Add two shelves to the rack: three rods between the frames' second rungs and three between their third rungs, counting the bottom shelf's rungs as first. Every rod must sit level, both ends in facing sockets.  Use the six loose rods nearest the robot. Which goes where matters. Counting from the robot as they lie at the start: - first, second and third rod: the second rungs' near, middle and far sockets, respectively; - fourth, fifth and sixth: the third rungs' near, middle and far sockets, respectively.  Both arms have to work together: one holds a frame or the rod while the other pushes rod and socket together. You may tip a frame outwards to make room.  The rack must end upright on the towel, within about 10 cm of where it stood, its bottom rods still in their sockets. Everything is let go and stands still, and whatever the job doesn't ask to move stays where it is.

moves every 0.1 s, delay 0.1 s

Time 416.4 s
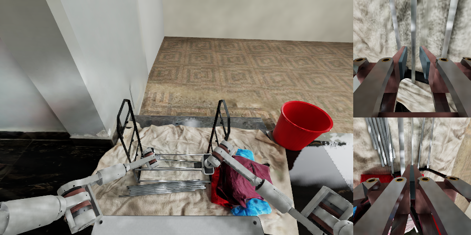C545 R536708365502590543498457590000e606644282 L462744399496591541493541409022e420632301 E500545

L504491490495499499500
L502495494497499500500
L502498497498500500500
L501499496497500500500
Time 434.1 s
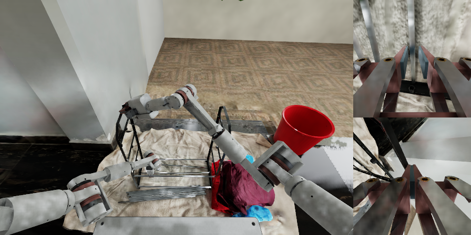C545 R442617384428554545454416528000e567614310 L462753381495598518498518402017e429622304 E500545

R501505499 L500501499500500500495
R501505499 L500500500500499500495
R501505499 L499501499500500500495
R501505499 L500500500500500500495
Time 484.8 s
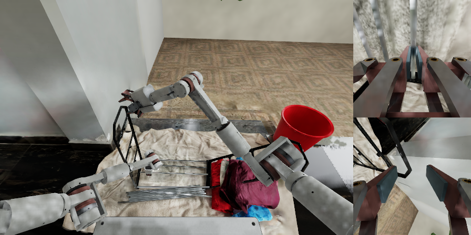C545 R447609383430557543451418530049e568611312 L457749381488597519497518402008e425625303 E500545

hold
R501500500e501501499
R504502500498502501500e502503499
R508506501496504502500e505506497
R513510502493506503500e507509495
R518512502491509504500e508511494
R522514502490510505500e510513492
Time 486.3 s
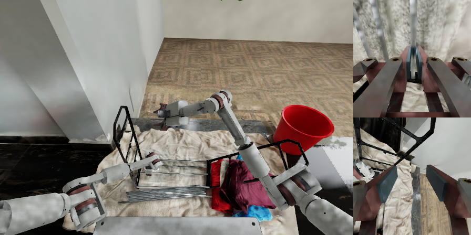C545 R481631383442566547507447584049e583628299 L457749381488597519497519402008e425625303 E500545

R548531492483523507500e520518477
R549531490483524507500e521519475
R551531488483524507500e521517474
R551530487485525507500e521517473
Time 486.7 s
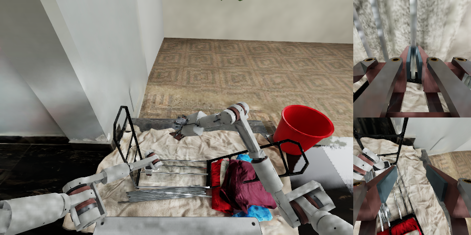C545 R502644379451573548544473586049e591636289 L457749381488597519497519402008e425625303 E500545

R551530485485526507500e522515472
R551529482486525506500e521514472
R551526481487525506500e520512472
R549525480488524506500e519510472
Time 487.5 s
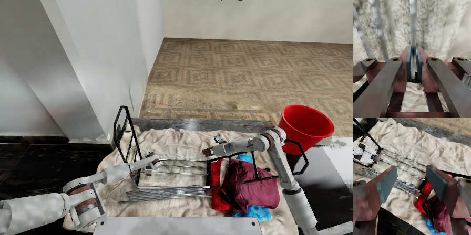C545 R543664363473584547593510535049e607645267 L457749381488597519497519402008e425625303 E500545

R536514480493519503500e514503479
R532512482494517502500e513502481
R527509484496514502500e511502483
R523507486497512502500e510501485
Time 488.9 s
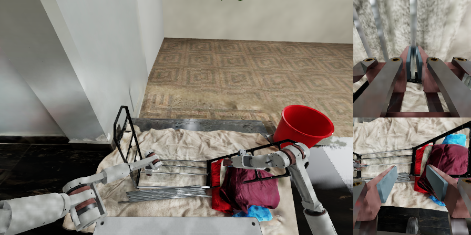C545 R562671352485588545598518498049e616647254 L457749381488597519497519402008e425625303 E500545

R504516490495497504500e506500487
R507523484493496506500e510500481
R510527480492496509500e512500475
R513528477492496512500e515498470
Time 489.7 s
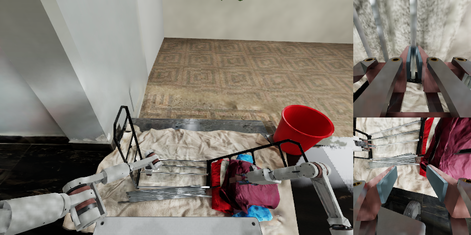C545 R572688336452584526587549502049e626644233 L457749381488597519497519402008e425625303 E500545

R543507484500505516500e521487461
R550501489503508515500e521485462
R558496492505510514500e520483463
R564493494506512512500e519482466
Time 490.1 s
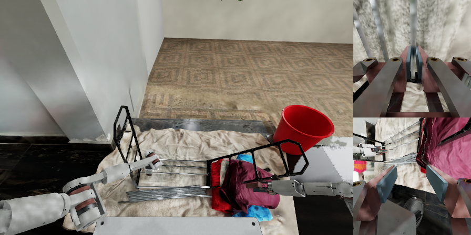C545 R591688332436569535573569498049e635639217 L457749381488597519497519402008e425625303 E500545

R569489497507513509500e519481469
R570486497507513507500e518481473
R568485497507513505500e516482476
R563486497507512503500e513484480
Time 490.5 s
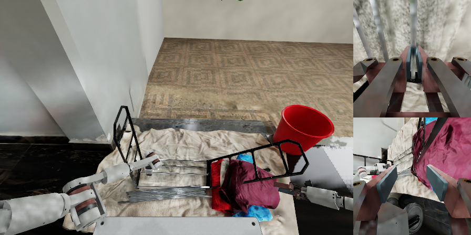C545 R620682332437556554563578493049e642631206 L457749381488597519497519402008e425625303 E500545

R553488497506510501500e510486484
R540490498504507501500e508490489
R523494498502504500500e505494494
R509498499e501498497
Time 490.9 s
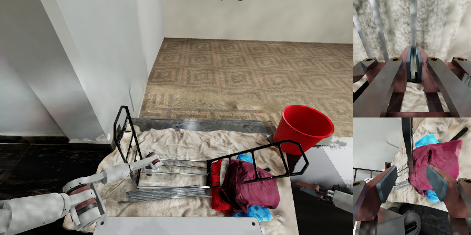C545 R638677331443551565561579491049e645627201 L457749381488597519497519402008e425625303 E500545

hold
hold
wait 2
R495503503501502500500
R491505506501503500500
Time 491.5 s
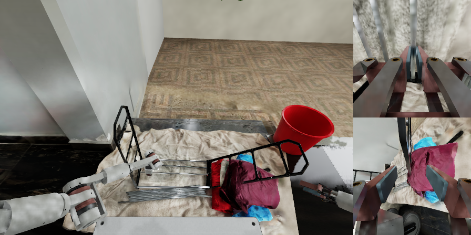C545 R638678332445551566561579491049e644627200 L457749381488597519497519402008e425625303 E500545

R488506507501503500500
R492504505501503499500
R491504505501503499500
R490506506501503500500
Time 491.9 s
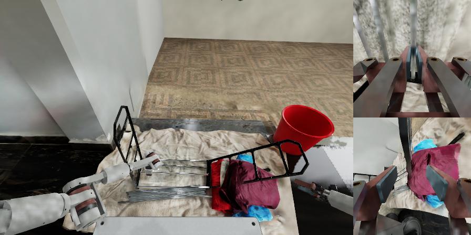C545 R634680334448550569562578489049e640629199 L457749381488597519497519402008e425625303 E500545

R490505506501503500500
R491504505501503500500
R491504504501502500500
R492504504501502499500
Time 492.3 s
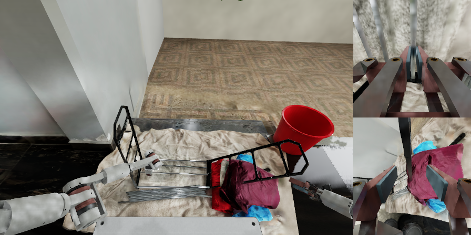C545 R630682336451549572561578488049e635631198 L457749381488597519497519402008e425625303 E500545

R494504504501502499500
R494503504501502500500
R494503504
R494502503501502500500
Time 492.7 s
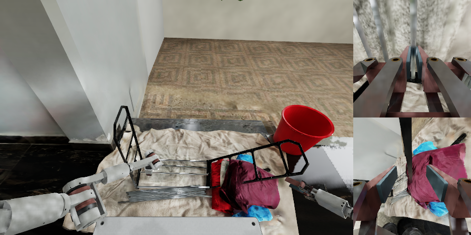C545 R628684337454549574562578487049e632633198 L457749381488597519497519402008e425625303 E500545

R496502502
R496502501
R497502502500501500500
R497502503
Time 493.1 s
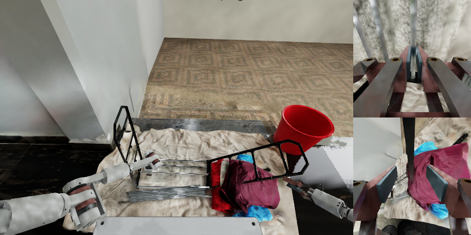C545 R626684338455549575562578487049e630633197 L457749381488597519497519402008e425625303 E500545

R496502502500501500500
R497501502501502499500
R497501502
R497502502
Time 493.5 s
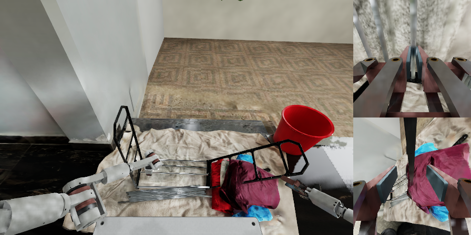C545 R625685340457548576562577486049e628634197 L457749381488597519497519402008e425625303 E500545

R497502502
R496502502500501500500
R496501502
R496501502501501500500
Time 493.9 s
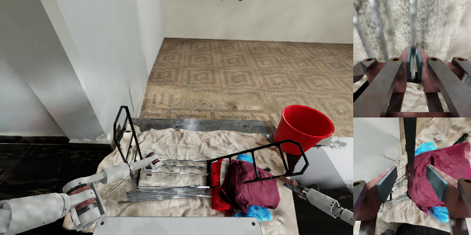C545 R624686340458548577562577485049e627635197 L457749381488597519497519402008e425625303 E500545

R497502502
R498501501
hold
hold
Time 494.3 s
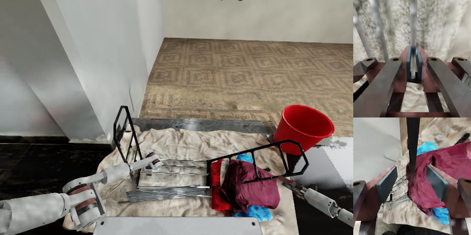C545 R623686341458548577562577486049e625635198 L457749381488597519497519402008e425625303 E500545

hold
R498502503
R497504506
R497504507
R497504506
R497503505
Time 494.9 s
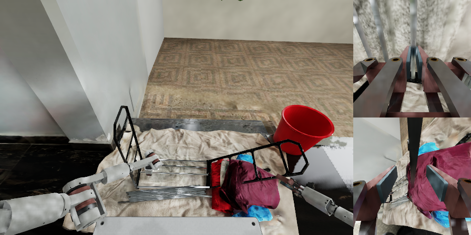C545 R622687343458548577562577486049e625636199 L457749381488597519497519402008e425625303 E500545

R497503505
R498503505
R498502504
R498502503
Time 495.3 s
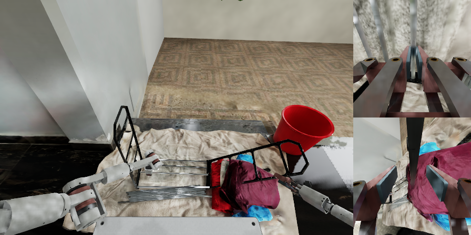C545 R621688345458548577562577486049e624637201 L457749381488597519497519402008e425625303 E500545

R498502503
R499502503
R498502503500501500460
R498502503500501500460
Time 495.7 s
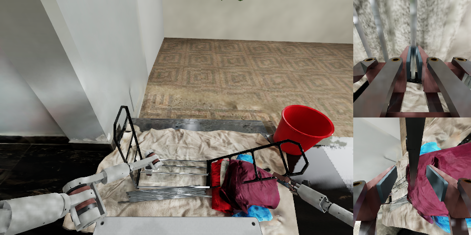C545 R620690346459548578562577486038e624638202 L457749381488597519497519402008e425625303 E500545

R498502502500500500463
R499501503500500500482
R498502503500500500490
R498502503500500500490
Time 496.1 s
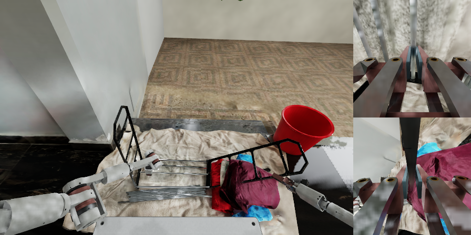C545 R620690348459547578562577486011e623638203 L457749381488597519498519402008e425625303 E500545

R498502503500500500490
R498502503
R499502502
hold
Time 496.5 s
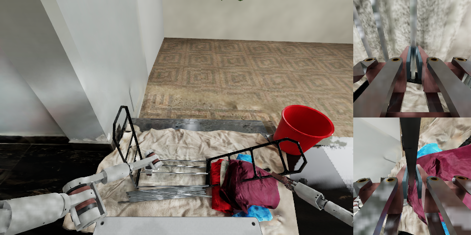C545 R619690349459547578562577486011e623639204 L457749381488597519498519402008e425625303 E500545

hold
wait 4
R499498500
R499496501499499499490
R500495502499499498490
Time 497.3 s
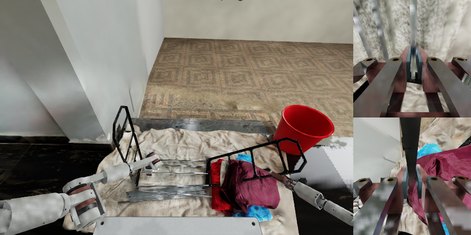C545 R619690349459548578563577486011e623639204 L457749381488597519498519402008e425625303 E500545

R500494502500499498490
R500494501500499498490
R500494502500499498490
R500495502500499497490
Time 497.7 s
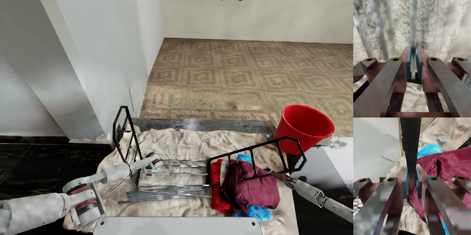C545 R619688350460549577564575485011e625638205 L457749381488597519497519402008e425625303 E500545

R500495502
R500495501501499497490
R500494501501499497490
R499494501500498497490
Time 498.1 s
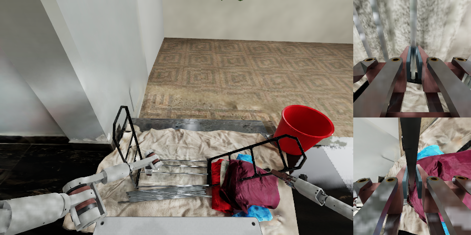C545 R618686350460551577567573486011e627638205 L457749381488597519497519402008e425625303 E500545

R500495502
R500495502500499498490
R499495501500499498490
R499494502501498497490
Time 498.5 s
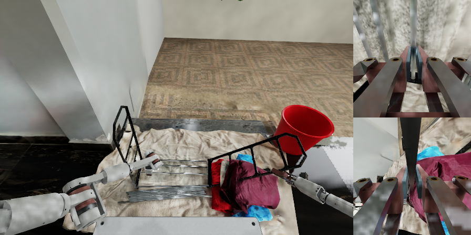C545 R618684351461552576569571487011e628637205 L457749381488597519497519402008e425625303 E500545

R500494502
R500495501500499497490
R499495501
R500497501
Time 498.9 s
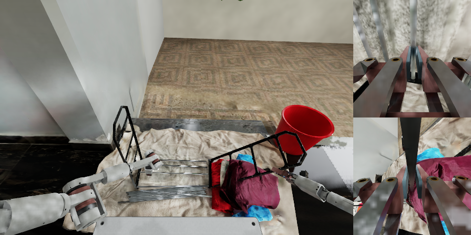C545 R618682351461553575572569488011e630637205 L457749381488597519497519402008e425625303 E500545

hold
hold
hold
R496495502500499497490
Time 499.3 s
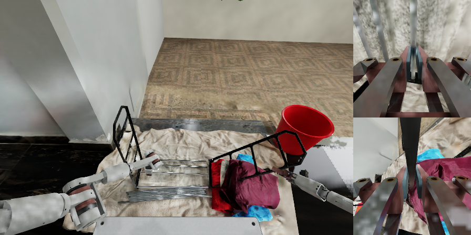C545 R618682351461553575572569488011e630637205 L457749381488597519497519402008e425625303 E500545

R492491503500498496490
R494493502500498497490
R494493502500499497491
R491492503500499495491
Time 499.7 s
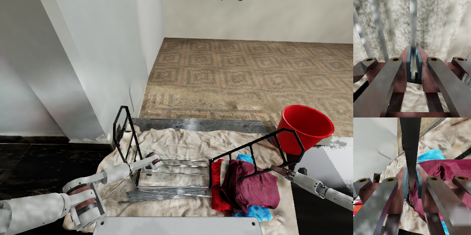C545 R615678352463556574575565489011e631637206 L457749381488597519497519402008e425625303 E500545

R493494503500499496491
R493493503500499497491
R491491503500499496491
R493493502500498496491
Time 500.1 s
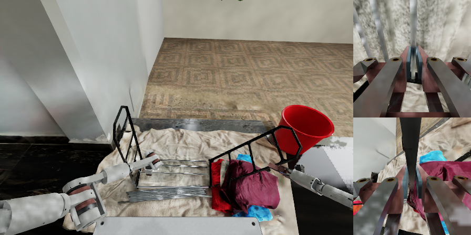C545 R611675354465558574579561489010e632637207 L457749381488597519497519402008e425625303 E500545

R493494502500499497491
R491492503500499496491
R493494502500498496491
R493494502500499497491
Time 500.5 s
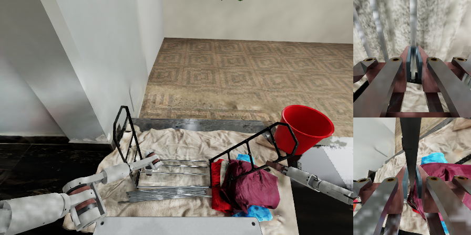C545 R608672355467560573582557491011e632638209 L457749381488597519497519402008e425625303 E500545

R490492503500499496491
R492494502500499497491
R493494502500499497491
R490492503500499496491
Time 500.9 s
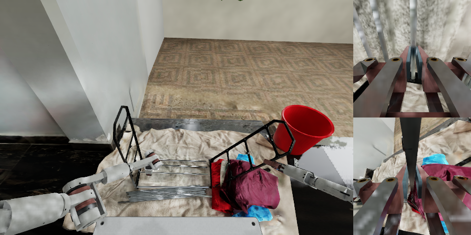C545 R605670355469562572584553491011e631638211 L457749381488597519497519402008e425625303 E500545

R492494502500499497491
R492494502500499497491
R490493502500499496491
R491495502500498497491
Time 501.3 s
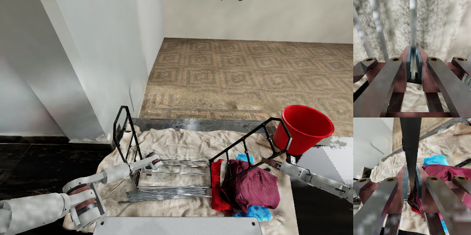C545 R601667356472564572587548492011e630640214 L457749381488597519497519402008e425625303 E500545

R491495501500499497491
R489494501500500496491
R487494501501499496491
R487494502501499496491
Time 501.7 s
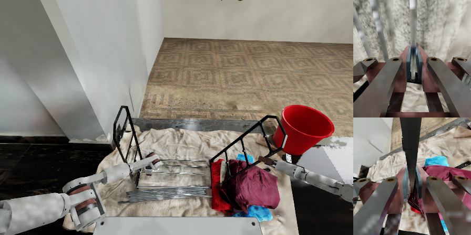C545 R597665356474565571590543493011e628641216 L457749381488597519497519402008e425625303 E500545

R487494501500499496491
R487493502500499496490
R487493502500499496490
R486494501500499496490
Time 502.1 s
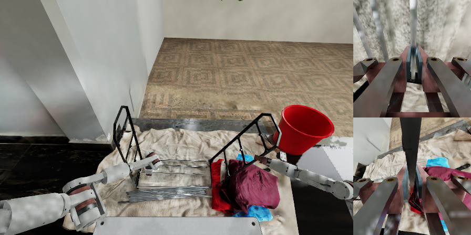C545 R592663357477567571593537494011e625643220 L457749381488597519497519402008e425625303 E500545

R486494501500499496490
R486494501500499496490
R491496501
R492497501501499498490
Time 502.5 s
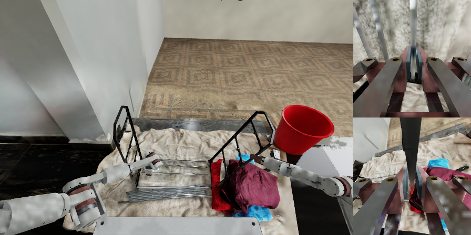C545 R587661357480568570595532496011e622645223 L457749381488597519497519402008e425625303 E500545

R492497500500500497490
R491497500
R491497501500499498490
R492497501500499498490
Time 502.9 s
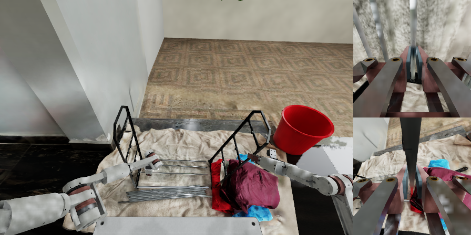C545 R584660357482569570596529496011e620646225 L457749381488597519497519402008e425625303 E500545

R493497501501500498490
R494497500
R494498500500499499490
R494499500500499498490
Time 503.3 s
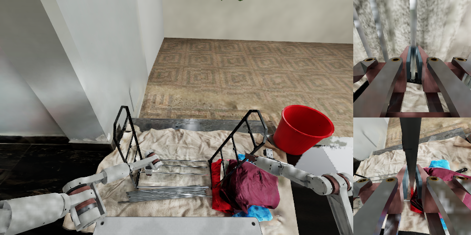C545 R581660357484569570596526497011e618646227 L457749381488597519497519402008e425625303 E500545

R495498501
R495498500
R496498500500500499490
R496499500
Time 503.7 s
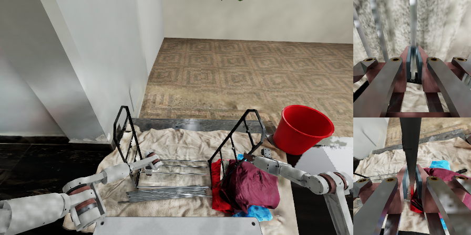C545 R580659357485570570597524497011e616647228 L457749381488597519497519402008e425625303 E500545

R497499501
R497499500500500499490
R496499500
R495498500
